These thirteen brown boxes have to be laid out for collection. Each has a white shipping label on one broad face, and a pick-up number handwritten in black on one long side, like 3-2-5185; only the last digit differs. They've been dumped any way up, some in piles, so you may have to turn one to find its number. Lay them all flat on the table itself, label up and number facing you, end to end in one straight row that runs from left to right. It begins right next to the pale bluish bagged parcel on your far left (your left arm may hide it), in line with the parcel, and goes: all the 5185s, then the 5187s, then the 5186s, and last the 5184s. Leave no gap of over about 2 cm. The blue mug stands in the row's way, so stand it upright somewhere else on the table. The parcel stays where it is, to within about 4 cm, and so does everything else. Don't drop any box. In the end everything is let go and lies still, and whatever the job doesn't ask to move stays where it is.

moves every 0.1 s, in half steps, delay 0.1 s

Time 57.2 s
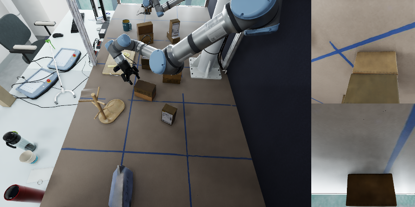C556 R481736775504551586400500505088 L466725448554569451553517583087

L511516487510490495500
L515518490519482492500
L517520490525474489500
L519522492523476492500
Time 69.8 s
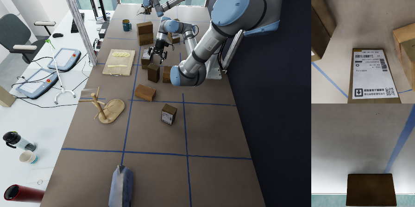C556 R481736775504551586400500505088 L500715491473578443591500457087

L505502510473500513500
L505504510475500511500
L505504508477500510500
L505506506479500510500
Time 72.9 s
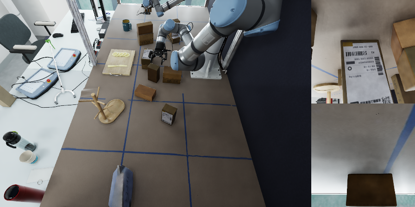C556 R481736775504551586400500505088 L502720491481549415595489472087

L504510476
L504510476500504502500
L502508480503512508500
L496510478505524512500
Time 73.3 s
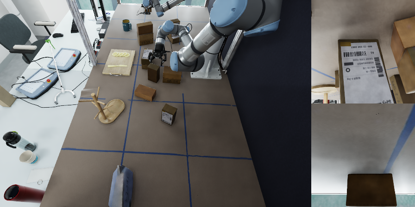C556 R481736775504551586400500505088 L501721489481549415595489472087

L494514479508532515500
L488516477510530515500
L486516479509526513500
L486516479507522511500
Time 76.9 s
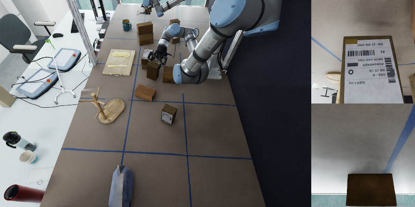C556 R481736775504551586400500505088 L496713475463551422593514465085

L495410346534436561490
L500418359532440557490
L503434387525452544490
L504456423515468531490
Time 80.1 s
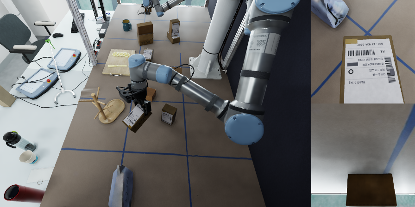C556 R481736775504551586400500505088 L481694363501598479430516570085

L508486479511482507490
L503492490504492504490
L500496496
hold
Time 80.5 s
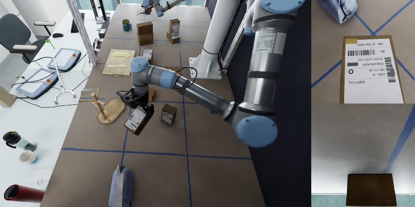C556 R481736775504551586400500505088 L482692361500599483425511565085

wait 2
L494508497500496500490
L480530484494488503490
L458562462488476505490
L438598440481462508490
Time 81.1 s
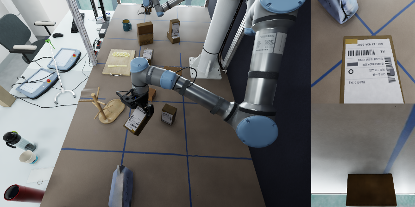C556 R481736775504551586400500505088 L481693359499598482423511563085

L419634418475448511490
L408660401469438515490
L406678389466432520490
L410684384462432526490
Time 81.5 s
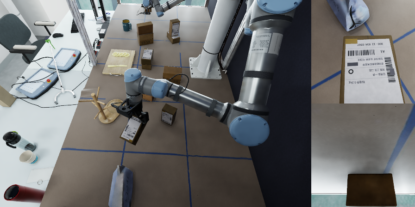C556 R481736775504551586400500505088 L471709349500596472410512543085

L420680385463434528490
L433664394467440529490
L449638411471450527490
L463604433478464520490
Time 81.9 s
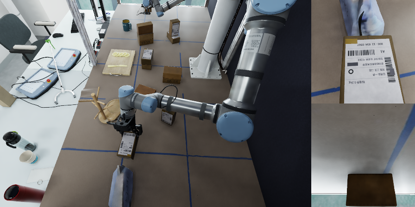C556 R481736775504551586400500505088 L461730335498591458401505515085

L477568456485478514490
L487540475493488509490
L495522488496494504490
L497512494
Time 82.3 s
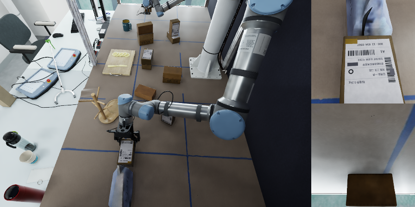C556 R481736775504551586400500505088 L459737330497588452400500506085

L500508498
L500506500
L500504502
hold
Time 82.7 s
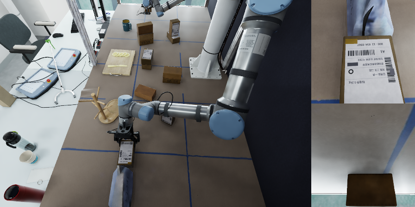C556 R481736775504551586400500505088 L458738330497588452400500505085

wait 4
L502512498
L500524500
L500530500
L500534500
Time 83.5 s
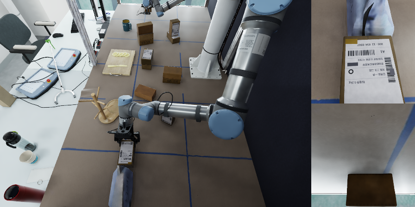C556 R481736775504551586400500505088 L458740330498588452400500505085

L500534500
L500530500
L500526500
L498518500
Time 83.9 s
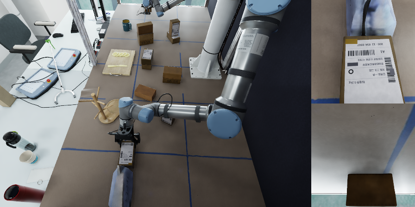C556 R481736775504551586400500505088 L459744330498588452400500505085

L498512500
L498506500500500500514
hold
hold
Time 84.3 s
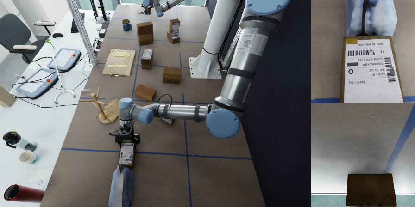C556 R481736775504551586400500505088 L458746330498588452400500505085

L500498500
L501488506
L501478512
L502466518
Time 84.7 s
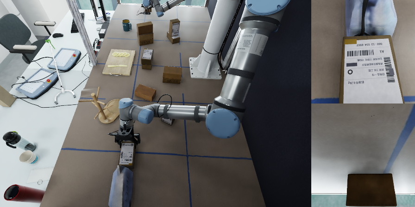C556 R481736775504551586400500505088 L458745330498588452400500505087

L502460520
L502456520
L502454520
L502454520
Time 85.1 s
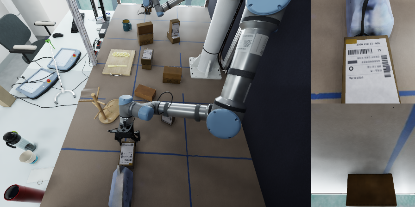C556 R481736775504551586400500505088 L458741333497588452400500505087

L502452520
L502464516
L501474510
L502484504
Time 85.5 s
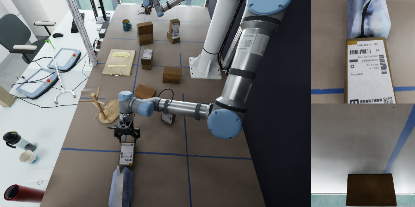C556 R481736775504551586400500505088 L459736336497588452400500505087

L502490500
L502494498
L500496498
hold
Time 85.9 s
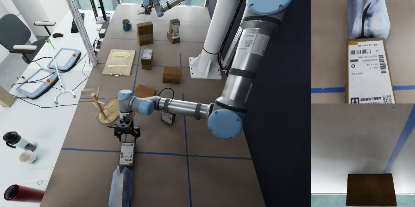C556 R481736775504551586400500505088 L459735336497588452400500505087

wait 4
R495500490498502502500
R484496461494504505500
R470490417489510509500
R452480360482516516500
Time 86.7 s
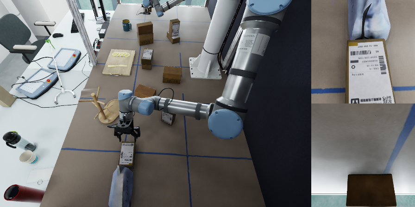C556 R481736774505552585400500506088 L459735336498588452400500505087

R440470301474524521500
R436454245468534525500
R451460288474528521500
R459444251470534523500
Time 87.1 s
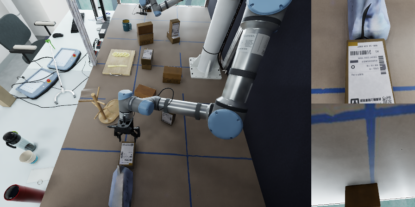C556 R473732749509562578402492517088 L459735336498588452400500505087

R474426217468540525500
R483438269474532519500
R497418229470540521500
R504436299477530514500
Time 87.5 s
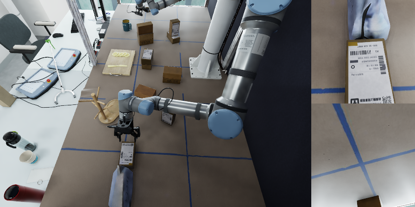C556 R470725719513572569407486533088 L458735336497588452400500505087

R520414257474538517500
R542392222470546517500
R539408271475540515500
R561388245471546513500
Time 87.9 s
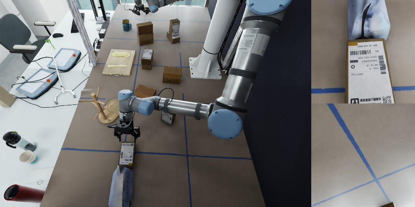C556 R472716694518579559413484547088 L459735336498588452400500505087

R550416314479534510500
R571398290477540508500
R592384276475546509500
R578404317481538506500
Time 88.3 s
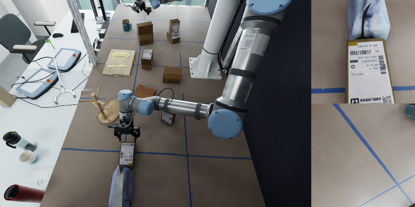C556 R479702664523586545425486565088 L459735336498588452400500505087

R594394312478540504500
R599394323480540502500
R604396331480540502500
R598406351484536502500
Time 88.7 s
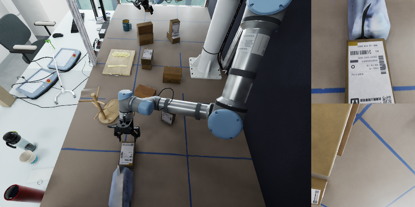C556 R489691645528590535436491576088 L459735336498588452400500505087

R577426388488528501500
R553452426492518501500
R532472457496510500500
R518486478498506500500
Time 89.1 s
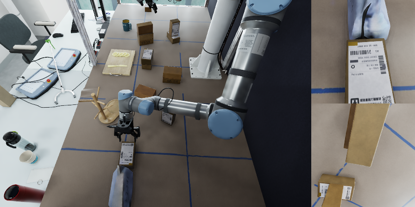C556 R499681629531591526447495584088 L459735336498588452400500505087

R509492489
R505496493
R502498496
hold
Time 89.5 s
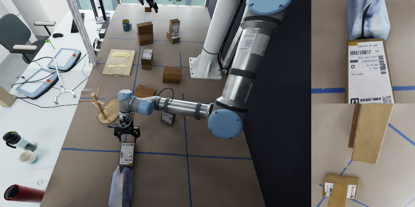C556 R500680628532592525448495585088 L459735336498588452400500505087

hold
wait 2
R497504492
R487514473498504498500
R472530441496508498500
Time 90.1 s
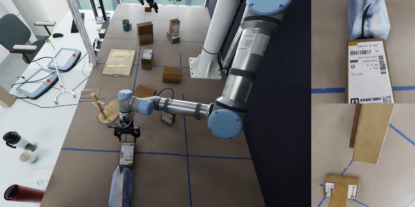C556 R500680627532592525448495585088 L459735336498588452400500505087

R458548400494514497500
R443568355493520495500
R437584311493528493500
R437600271493534491500
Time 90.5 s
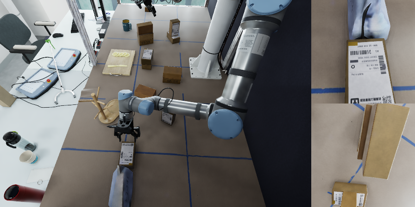C556 R495687614535592520453498588088 L459735336498588452400500505087

R453580314493528493500
R460586287495530490500
R472592262495534486500
R480574305497526488500
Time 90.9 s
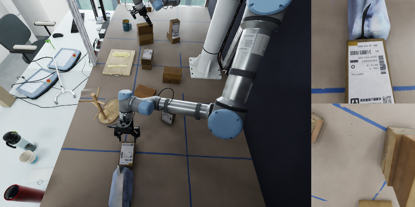C556 R489697588540591513465502594088 L459735336498588452400500505087

R491580274496530484500
R509584248498534482500
R512566296498528484500
R529568266498532482500
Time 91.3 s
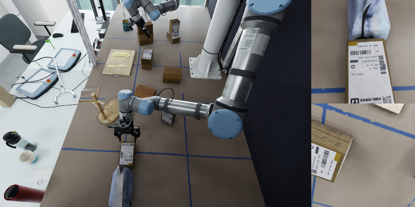C556 R488707560547588506478505597088 L459735336498588452400500505087

R547566250500534478500
R542552299500528482500
R560550281502530478500
R576546273506530475500
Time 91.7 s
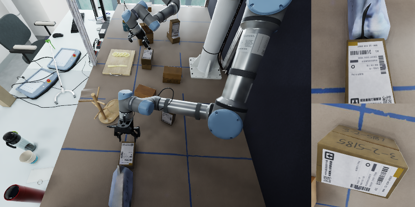C556 R492715534554584499491507599088 L459735336498588452400500505087

R595542261507532471500
R578530313506526477500
R587524322506524477500
R586518339506522477500
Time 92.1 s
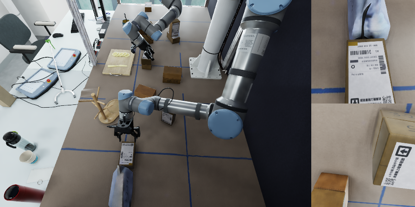C556 R502719508562578494504505600088 L459735336498588452400500505087

R587512351508520477500
R581508369506518479500
R564504401507514485500
R544502435503510490500
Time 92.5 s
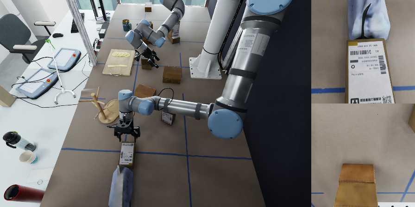C556 R512721490568572490512501599088 L459735336498588452400500505087

R524502463503506494500
R512500481
R505500491
R502500496
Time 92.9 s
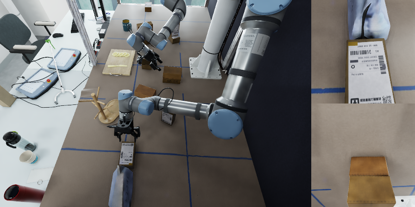C556 R515721486570571490515500599088 L459735336498588452400500505087

hold
hold
hold
hold
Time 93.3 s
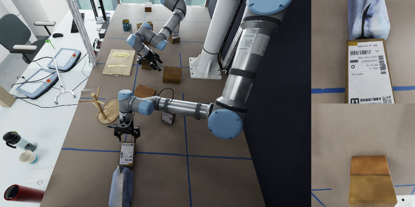C556 R515721486570570490515499599088 L459735336498588452400500505087

hold
R506506503490508503500
R513512505480518504500
R517520506470526505500
R521524510464532506500
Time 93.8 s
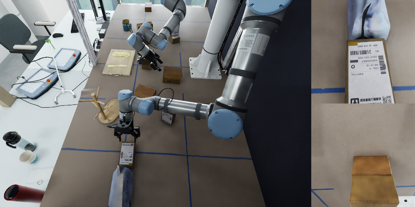C556 R516722485569571483519505598088 L459735336498588452400500505087

R527526509472526503500
R533526509480518502500
R533524507488510499500
R524520496494504499500
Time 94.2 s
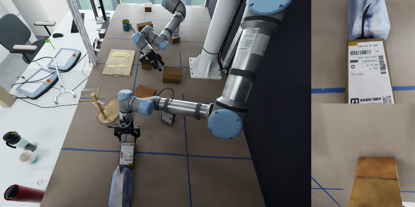C556 R519725486565569468529516594088 L459735336498588452400500505087

R515516486
R511514487504496500500
R509514489512490499500
R513514493520480498500
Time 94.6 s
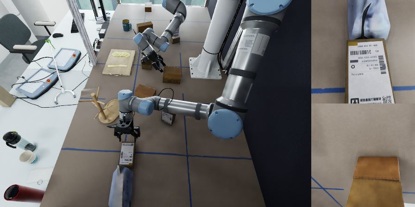C556 R521727485565569468529516594088 L459735336498588452400500505087

R518518496526474497500
R522520502524476498500
R524520504522478496500
R527522505518482496500
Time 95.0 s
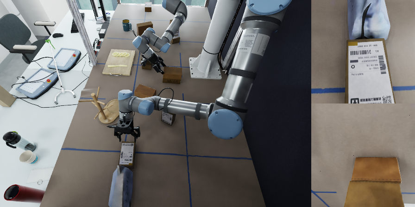C556 R523729484568571481520506598088 L459735336498588452400500505087

R527522505514486497500
R520518504510490499500
R518516502506492499500
R514516501504496500500
